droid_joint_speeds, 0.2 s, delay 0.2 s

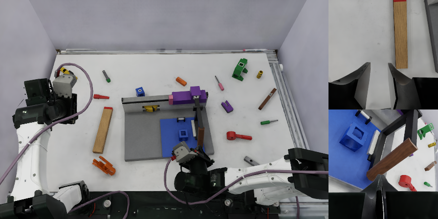R joints 85 73 26 -8 71 10, 178 -117 107, 96 10 -27, 25 -71 66, 0. L joints 12 63 62 -51 14 18, 269 338 203, 64 -10 -76, -17 -99 -2, 28. Camera -168 9 954, 52 0 -86, -1 -100 0

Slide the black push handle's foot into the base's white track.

[0.01, -0.03, -0.06, 0.12, 0.02, -0.09, 1.00, 0.00, 0.00, 0.00, 0.00, 0.00, 0.00, 0.68]
